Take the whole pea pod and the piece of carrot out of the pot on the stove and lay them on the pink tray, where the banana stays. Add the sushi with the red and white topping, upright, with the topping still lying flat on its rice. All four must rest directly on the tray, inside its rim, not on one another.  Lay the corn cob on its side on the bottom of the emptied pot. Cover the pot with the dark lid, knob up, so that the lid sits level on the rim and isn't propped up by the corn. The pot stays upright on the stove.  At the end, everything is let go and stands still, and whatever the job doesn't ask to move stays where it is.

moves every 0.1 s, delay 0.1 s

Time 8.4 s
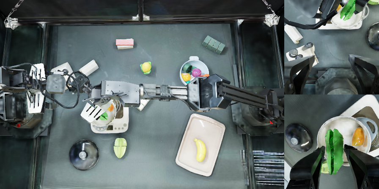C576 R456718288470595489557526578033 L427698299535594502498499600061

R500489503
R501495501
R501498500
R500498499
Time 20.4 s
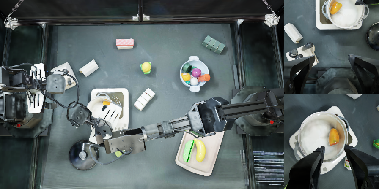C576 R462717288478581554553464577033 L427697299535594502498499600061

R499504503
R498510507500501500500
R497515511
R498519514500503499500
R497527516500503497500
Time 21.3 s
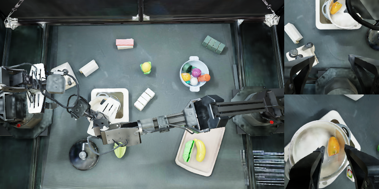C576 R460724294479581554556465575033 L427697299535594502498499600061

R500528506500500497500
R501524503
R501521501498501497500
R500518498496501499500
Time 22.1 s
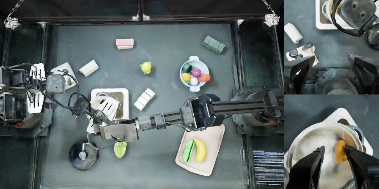C576 R457733295478585548559472576033 L427697299535594502498499600061

R494502491487504506500
R494501490487503506500
R496501491489503505500
R498500494493501503500
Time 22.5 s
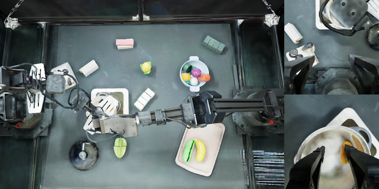C576 R455733293474588539564485576033 L427697299535594502498499600061

R500498497497500501500
R501492499
R501485500499500501500
R501478501
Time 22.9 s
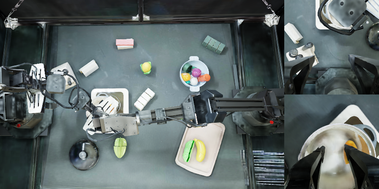C576 R455734292473590535565490575033 L427697299535594502498499600061

R501474503
R503473505
R504475506501499501500
R503482504
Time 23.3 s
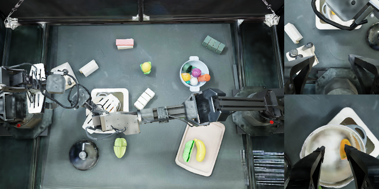C576 R455728292473590534566491575033 L427697299535594502498499600061

R503492503
R502498501
R501498501
R501498500
R501497500
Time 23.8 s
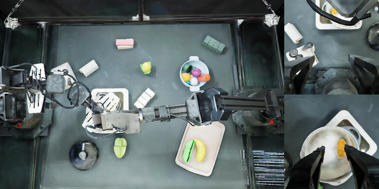C576 R456724293472589535566491575033 L427697299535594502498499600061

R501498500
R501498501
hold
hold
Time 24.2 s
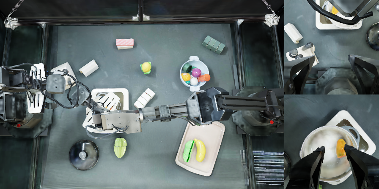C576 R456723293472589535565491575033 L427697299535594502498499600061

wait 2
R502502501503499498500
R504505501507498495500
R507509502512496492500
R508514499515495490500
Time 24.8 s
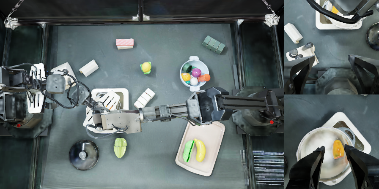C576 R457722295474588539564485576033 L427697299535594502498499600061

R508520494514495490500
R507520493512496491500
R503522498508497494500
R500525502504499496500
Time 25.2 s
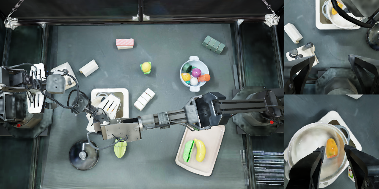C576 R460724296479583551558469575033 L427697299535594502498499600061

R499527504502499498500
R500525503
R501523503
R501520505
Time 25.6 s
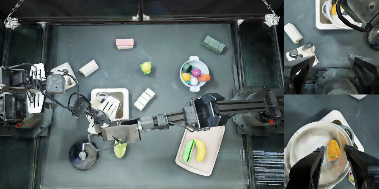C576 R459728296478582552556467576033 L427697299535594502498499600061

R501521505
R501519504501502498500
R501520502501502498500
R502520501
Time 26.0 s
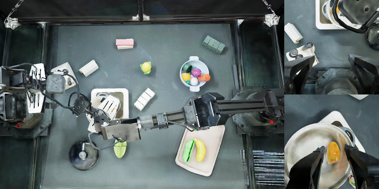C576 R459730297478582552556467576033 L427697299535594502498499600061

R501518500
R501517501
R502517501
R502517501
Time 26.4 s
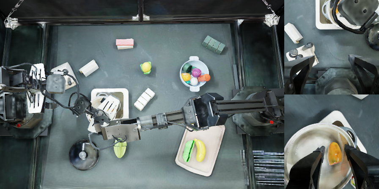C576 R458731297478582552557467576033 L427697299535594502498499600061

R502516500
R502516501
R503516500
R502510500
R501506500
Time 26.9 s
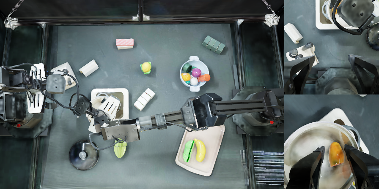C576 R459733297479582553557466575033 L427697299535594502498499600061

R501505500
hold
hold
hold
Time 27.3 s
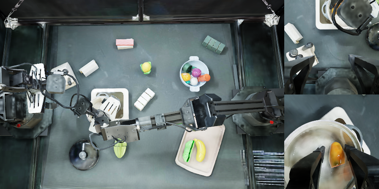C576 R459735297480582553557465575033 L427697299535594502498499600061

R500501498498499499500
R499502497495499499500
R498502494491498499500
R497502492489497500500
R497502490487497500500
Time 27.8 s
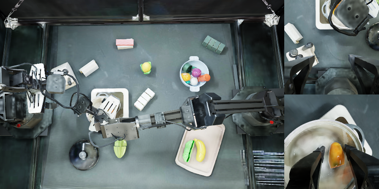C576 R459736297481585548556469577033 L427697299535594502498499600061

R496500489486497500500
R497500487485496500500
R496499484485496500500
R497499485490497501500
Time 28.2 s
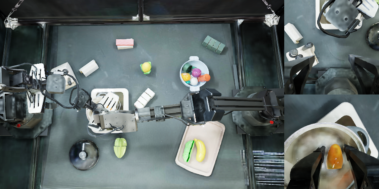C576 R459737296481592535554480582032 L427697299535594502498499600061

R498498488495497501500
R497496492497498501500
R499497493498498500500
R498496493498498500500
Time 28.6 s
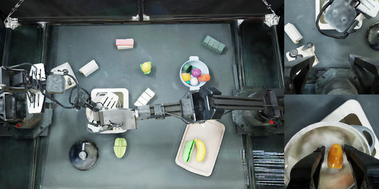C576 R458738294481594530554485583032 L427697299535594502498499600061

R498497494
R498497495
R499499497
R499499497
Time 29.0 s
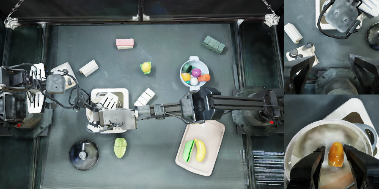C576 R458737293481594528553486584032 L427697299535594502498499600061

R499499499
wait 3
R502500499500502500500
R504500498500504500500
R504500498500503500500
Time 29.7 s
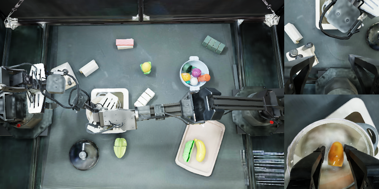C576 R458737292481594528553486584032 L427697299535594502498499600061

R504499499
R502497499500501501467
R503497499500501500467
R503497499500501500472
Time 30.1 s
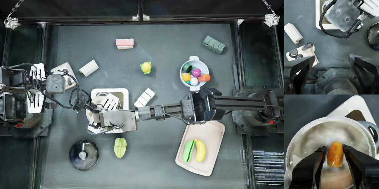C576 R459738292481594528554487583028 L427697299535594502498499600061

R503497499500501500472
R502497499500501500472
R498484498500500501490
R496473497500500502490
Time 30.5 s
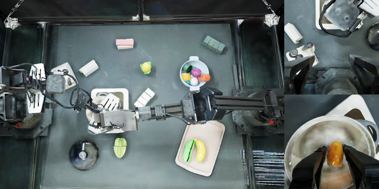C576 R459737292482594528555486583028 L427697299535594502498499600061

R493459496500498506490
R493452497500497508490
R493447500500497510490
R494446500500497510490
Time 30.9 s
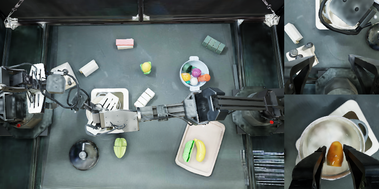C576 R458729290478594528555488583028 L427697299535594502498499600061

R496463501501498507490
R498482501501499503490
R498492502
R498494502
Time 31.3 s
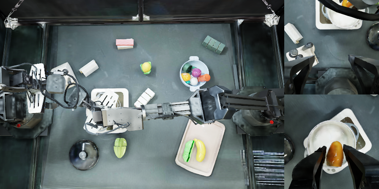C576 R457716290471592527554492584028 L427697299535594502498499600061

R497495502
R497496502
R498498502
hold
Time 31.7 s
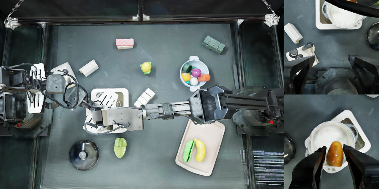C576 R457715290470591527554492584028 L427697299535594502498499600061

hold
hold
hold
R500501501
hold
hold
R500502500
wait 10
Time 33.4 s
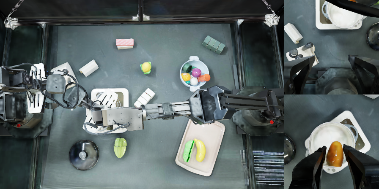C576 R457714290470591527553492584028 L427697299535594502498499600061

hold
R515503498500495500490
R529505495500490500490
R525496495500491501490
R529491494500490502490
R535496491500488500490
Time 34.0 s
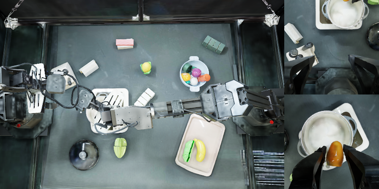C576 R464718290469592525545491589028 L427697299535594502498499600061

R540497489500486501490
R529496490500490501490
R530497489500490501490
R535499489500488500490
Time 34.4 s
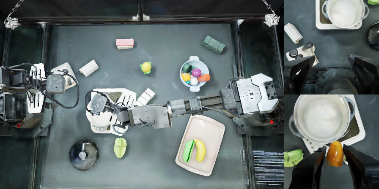C576 R475719288466592522533490594028 L427697299535594502498499600061

R541500488500486500490
R530499491499490500490
R531501491499490500490
R536503490500489499490
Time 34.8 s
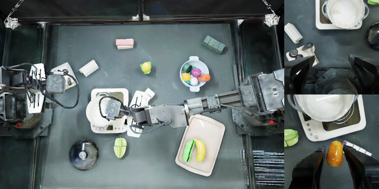C576 R486719286464592517519489598028 L427697299535594502498499600061

R542504489500487499490
R531503490500490499490
R531503490500490499490
R536506490500488499490
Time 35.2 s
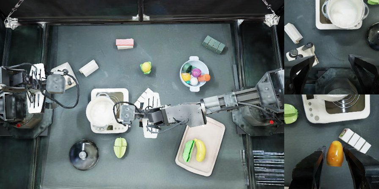C576 R497720284463592513505488599028 L427697299535594502498499600061

R542506488500486499490
R531506490499491499490
R532506491500491499490
R538509491500489498490
